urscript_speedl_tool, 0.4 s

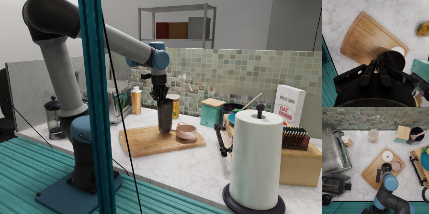R -2 322 1080, 5 100 6, 60 -8 80, 5. Camera 527, 0 30 95, 100 0 0

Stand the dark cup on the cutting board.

speedl(in_tool([0.000, -0.002, 0.034, 0.00, 0.00, 0.00]), a=5)
rq_move(255)
